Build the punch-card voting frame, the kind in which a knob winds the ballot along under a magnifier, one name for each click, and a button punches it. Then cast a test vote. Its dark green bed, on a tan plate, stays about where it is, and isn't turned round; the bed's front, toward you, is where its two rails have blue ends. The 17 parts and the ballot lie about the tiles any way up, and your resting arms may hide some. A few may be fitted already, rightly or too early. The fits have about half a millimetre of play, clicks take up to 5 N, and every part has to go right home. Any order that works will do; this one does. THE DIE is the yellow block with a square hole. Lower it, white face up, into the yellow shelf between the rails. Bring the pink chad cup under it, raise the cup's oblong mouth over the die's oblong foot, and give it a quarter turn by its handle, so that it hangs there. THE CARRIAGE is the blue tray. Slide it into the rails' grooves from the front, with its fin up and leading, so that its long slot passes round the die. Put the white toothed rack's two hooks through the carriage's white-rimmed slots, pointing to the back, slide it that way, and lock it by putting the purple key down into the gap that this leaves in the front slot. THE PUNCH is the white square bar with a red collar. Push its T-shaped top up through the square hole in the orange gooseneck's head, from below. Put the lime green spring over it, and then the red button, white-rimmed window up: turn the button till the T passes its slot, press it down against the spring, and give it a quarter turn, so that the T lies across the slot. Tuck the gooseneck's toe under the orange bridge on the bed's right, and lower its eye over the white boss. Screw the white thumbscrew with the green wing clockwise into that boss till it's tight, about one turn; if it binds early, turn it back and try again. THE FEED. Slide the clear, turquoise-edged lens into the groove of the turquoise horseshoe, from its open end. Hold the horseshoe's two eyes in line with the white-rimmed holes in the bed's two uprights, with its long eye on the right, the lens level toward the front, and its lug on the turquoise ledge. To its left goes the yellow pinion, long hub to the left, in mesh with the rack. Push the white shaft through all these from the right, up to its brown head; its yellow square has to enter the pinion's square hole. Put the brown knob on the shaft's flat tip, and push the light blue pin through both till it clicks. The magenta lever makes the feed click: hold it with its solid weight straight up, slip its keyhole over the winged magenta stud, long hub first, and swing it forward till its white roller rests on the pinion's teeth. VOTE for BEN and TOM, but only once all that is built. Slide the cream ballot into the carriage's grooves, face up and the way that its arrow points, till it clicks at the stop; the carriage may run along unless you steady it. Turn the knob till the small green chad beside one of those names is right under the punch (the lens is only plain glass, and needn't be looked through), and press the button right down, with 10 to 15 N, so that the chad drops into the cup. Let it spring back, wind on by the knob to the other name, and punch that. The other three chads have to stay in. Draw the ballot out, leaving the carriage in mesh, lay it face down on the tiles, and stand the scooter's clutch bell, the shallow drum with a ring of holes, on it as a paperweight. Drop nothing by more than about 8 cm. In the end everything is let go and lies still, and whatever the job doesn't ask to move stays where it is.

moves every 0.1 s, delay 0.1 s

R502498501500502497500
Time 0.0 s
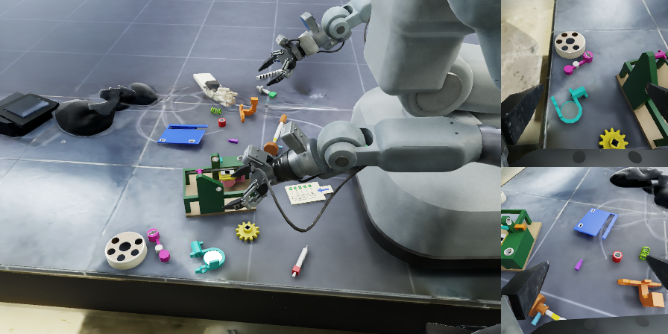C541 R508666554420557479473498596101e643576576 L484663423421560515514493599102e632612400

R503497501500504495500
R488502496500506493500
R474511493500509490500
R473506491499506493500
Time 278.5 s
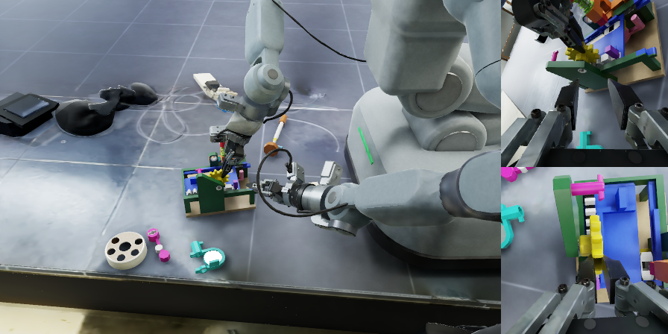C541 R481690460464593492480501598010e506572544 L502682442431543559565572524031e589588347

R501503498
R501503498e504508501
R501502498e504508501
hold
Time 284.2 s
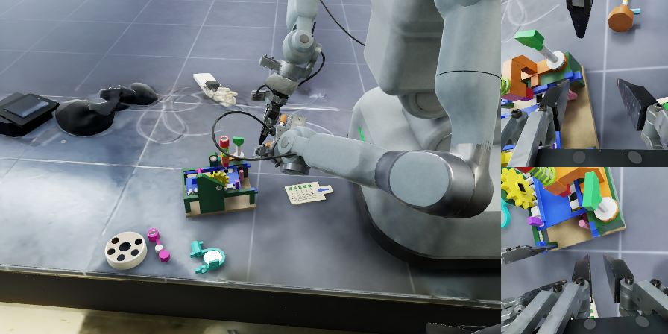C541 R508685494465586462498540592016e541565594 L512689482479571567596528501054e571603363

R522512530496504500500 L502510534500506492506
R515508519497502500500 L501508519499504495500
R514508520497502500500 L502509519500504494500
R516508523495503501500 L505514526500507491500
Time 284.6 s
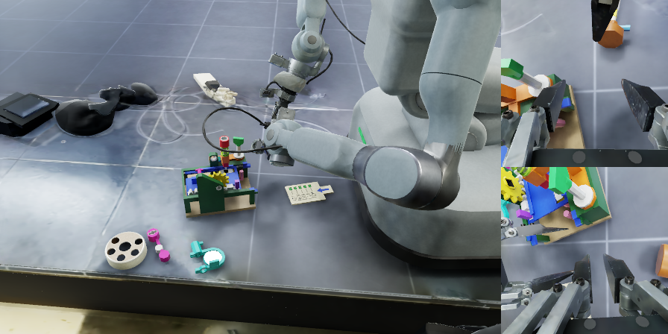C541 R514687502462582458501546589016e549563599 L512692493491572569598518494060e564608373

R522514533495504500500 L505514534500508491500
R513510520497502499500 L500510517499504495500
R512510521498502499500 L502512513499505495500
R514509522494503501500 L505516518499508492500
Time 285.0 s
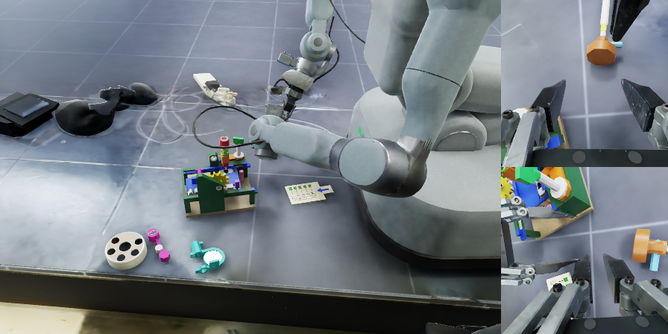C541 R520690511461579453504552585016e556561603 L513696503505572569599508485060e556612384

R521515533495505500500 L504515525500508491500
R521518533494505500500 L502516516499505494500
R519517530492505501500 L502517509499503497500
R518518530494504501500 L503514508499502498500
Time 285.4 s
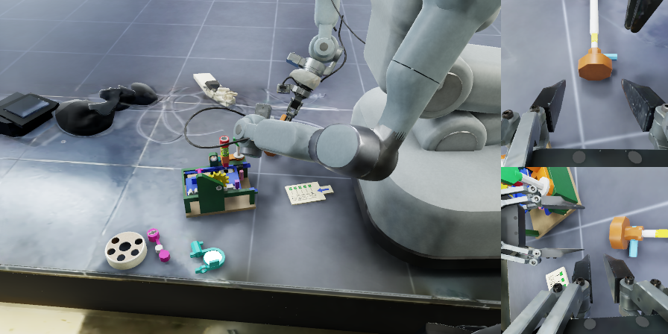C541 R528695522456573447509562578016e561562604 L514701511518570569597499476060e549613394

R512513522497502500500 L502509505
R506514514495503500500 L501504502
R503514509492505501500 L501502499
R505516511493504501500
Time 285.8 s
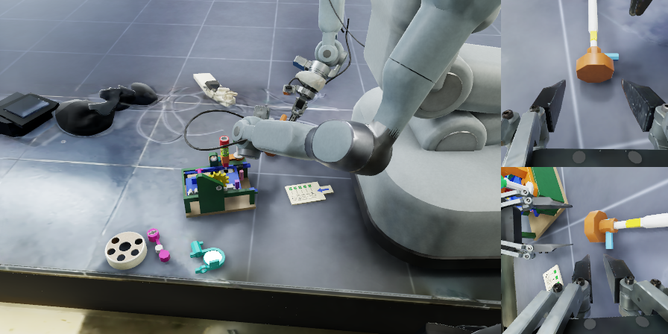C541 R531700528453567443513569571016e562566603 L515703513519571568597498476060e548613397

R504514510495503501500
R500512505497502500500
R498509500
R496507498499501501500
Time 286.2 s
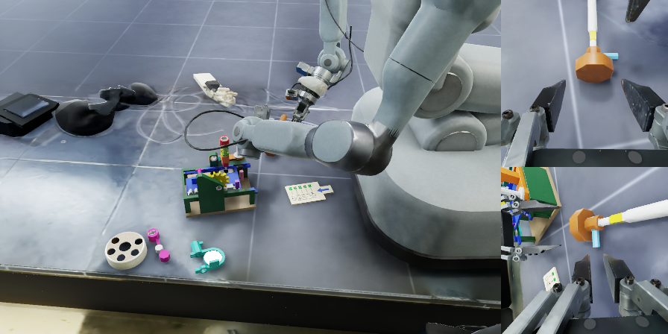C541 R531705529450564441515573566016e562572601 L515703513519571568597498476060e548613397

R496506497498501501500
R497507497
R496506499499501500500 Le494497499
R499503499 Le494497499
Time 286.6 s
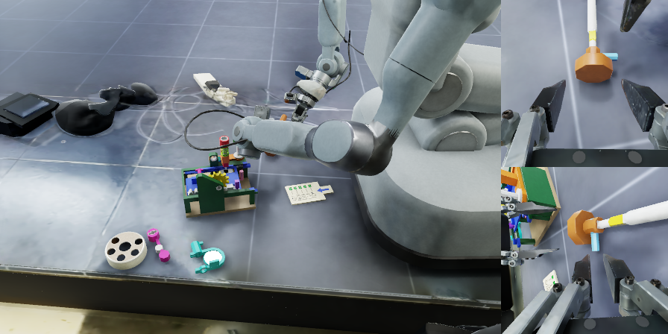C541 R530706528449562440515575565016e562574600 L515703513519570568597498476060e548613397

hold
hold
hold
hold
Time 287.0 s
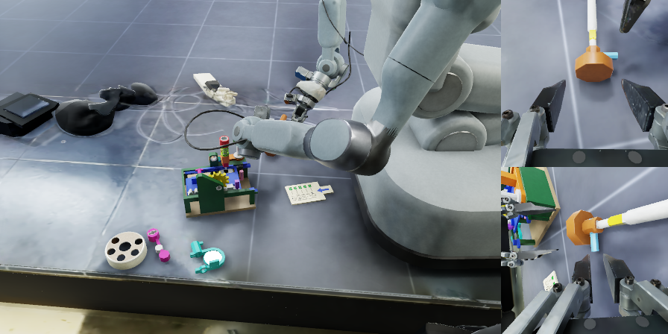C541 R530707528449562440515575565016e562575600 L515703513519571568597498475060e547613397

hold
hold
hold
R497503497 L502505504
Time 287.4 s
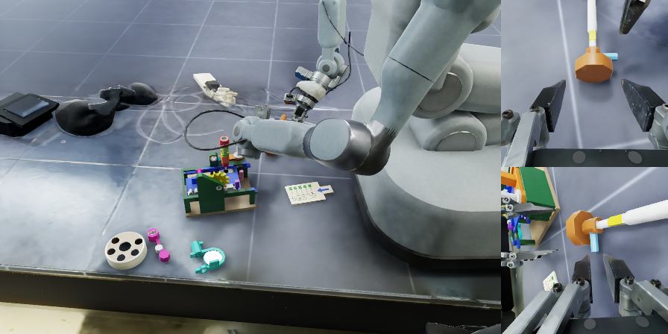C541 R530707528449562440515575565016e562575599 L515703513519571568597498475060e547613398

R495506494502501500500 L504510508
R493507492 L506513511
R494505492 L505513509
R494505494 L503511507
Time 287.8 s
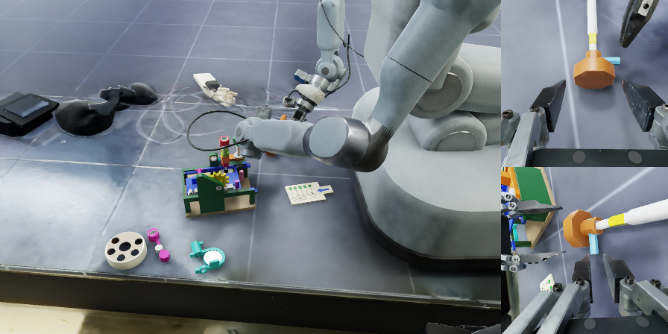C541 R528709525449563442516574566016e561577598 L516706517519570569597498475060e547614401

R496504499 L502508503
R497503499 L502507502
R497503498 L502507503
R496504497 L502506505e495499508
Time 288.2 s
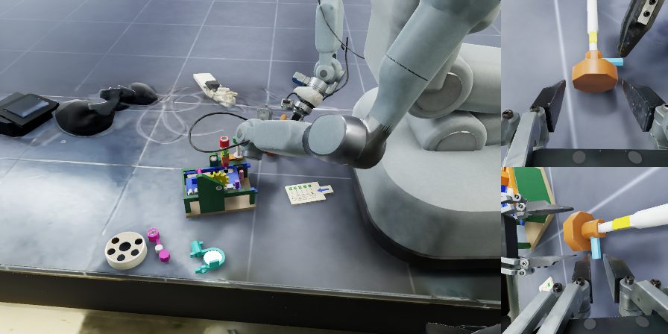C541 R527711524449563442516574566016e560579597 L516709519519570568597498475060e547614404

R497503497 L502506504e494498507
R497504498 L501506503
R497504498 L501506503
R498503499500500500484 L501504502499501500460
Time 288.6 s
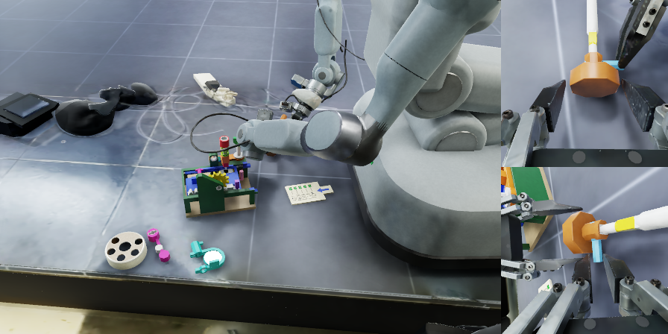C541 R526712523449563442516574566016e559580596 L517710520519570568597498475060e546614406

R499501500500500500484 L501502500499501500460
R500500500500500500492 L500501500500500500460
R500500500500500500492 L500501500500500499460
R500500500500500500492 L500501500500500499460
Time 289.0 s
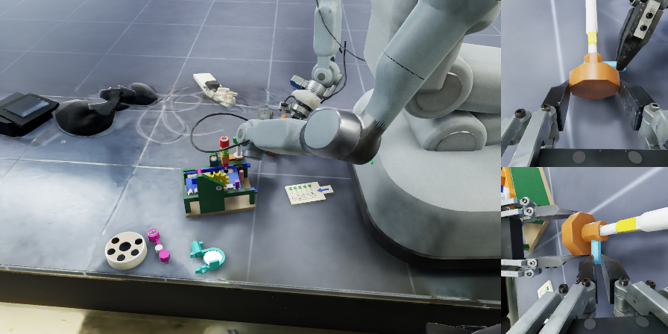C541 R525712523449563442516574566009e559580596 L517711521519571568597498475048e545614407

L500501500500500500460
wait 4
R502500500
R504500499
R506500498
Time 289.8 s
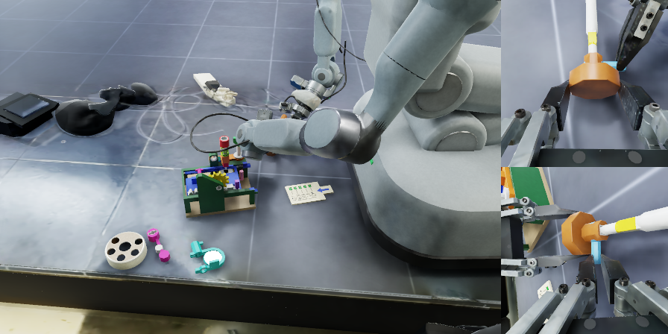C541 R526712523448563442516574566009e559580596 L517711521519570568597498475048e545614407

R507500498
R508500497
R507500497
R508500497
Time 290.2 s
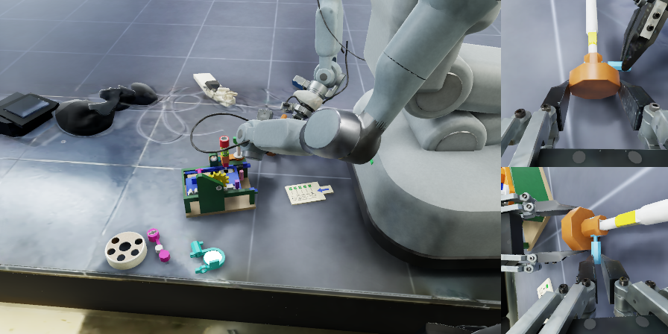C541 R527712522448563442516574566009e560581596 L517711521519570568597498475048e546614407

R508500497
R509500497
R510500497
R510500497
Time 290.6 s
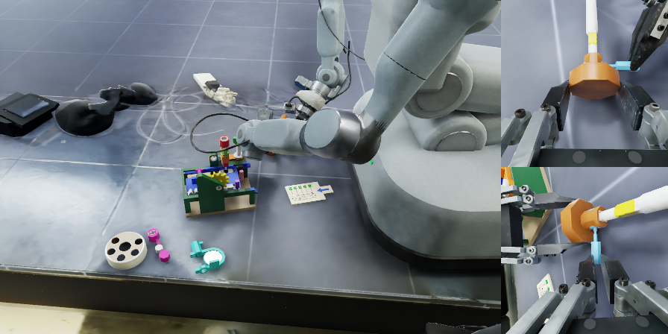C541 R530712522448563442516574566009e561581596 L517711521519570568597498475048e546614407

R509499497
R508499496
R508499497
R506500498
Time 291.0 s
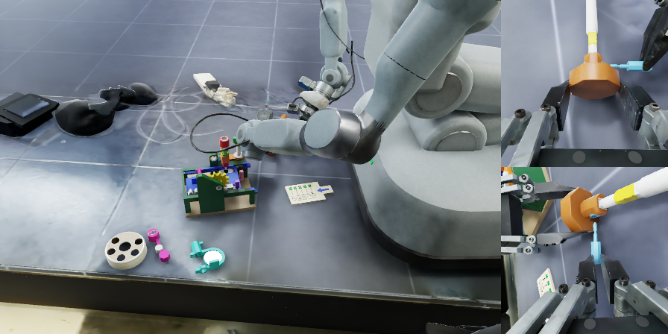C541 R533712521448563442516574566009e561581596 L517711521519570568597498475048e546614407

R503500498
hold
hold
hold
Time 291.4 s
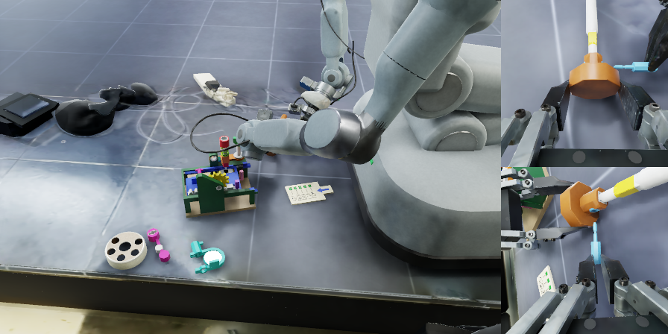C541 R534712521448563442516574566009e561580597 L517711521519570568597498475048e546614407

hold
R499490501502499500492
R497481502504499499492
R487476509511500497492
R480475511516500496492
R471478511515500497492
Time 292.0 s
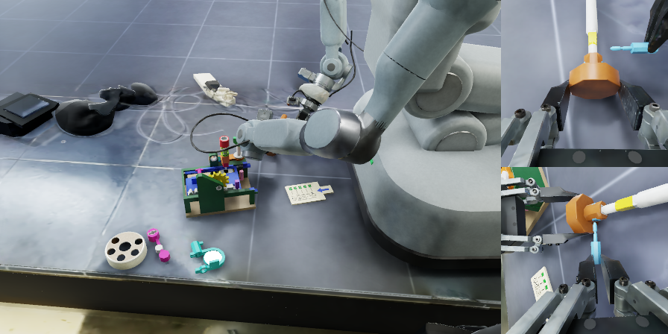C541 R530706526452574453518561578009e560571600 L517711521519570568597498475048e546614407

R470485513514499497492
R476490512510499498492
R476495514510500498492
R474501519512500497492
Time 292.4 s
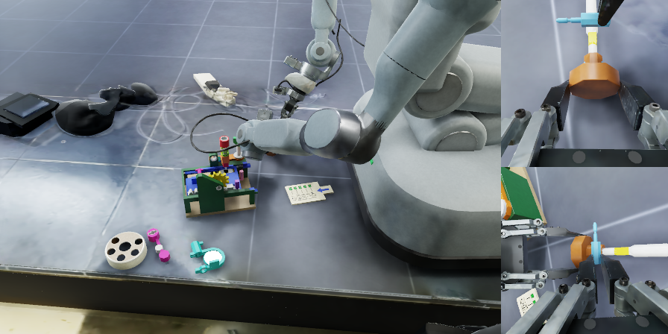C541 R520703532456584467520544587009e556563602 L517711521519570568597498475048e546614407

R470500517511499498492
R470504516512499498492
R471509518514499498492
R473509516512499498492
